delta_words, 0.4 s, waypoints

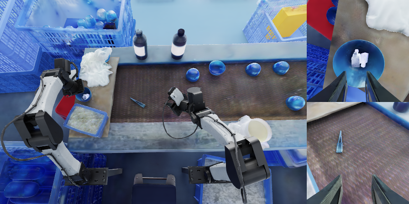R 69 783 317, -67 58 47, 58 0 82, 41. L -426 792 384, -7 98 19, 96 1 29, 27. Camera 918, -2 93 37, 100 2 0

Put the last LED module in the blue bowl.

R right 0 tipaway 0 open 1 L up 76 near 20 tipaway 1 open 1
